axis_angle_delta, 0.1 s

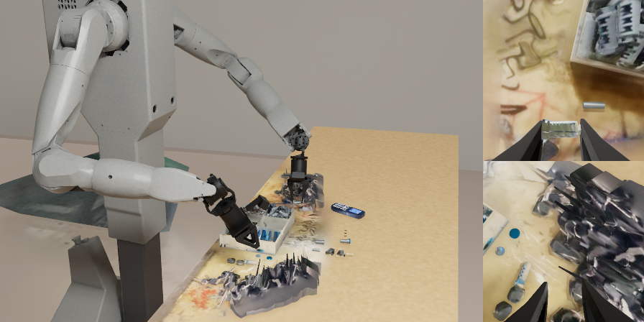R 561 -265 109, 45 34 -82, 60 -80 0, 29. L 558 183 57, 8 -32 -94, -96 -27 1, 31. Base. Camera 1058 -1595 874, -35 87 -34, 93 37 0

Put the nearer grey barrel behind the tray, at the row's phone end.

right position: 0.0 0.0 0.0; rotation: -0.07 -0.36 0.93 0.1
left position: 2.1 -0.5 -0.4; rotation: 0.27 0.29 -0.92 1.5; gripper: 2.1
base: 0.0 0.0 0.0
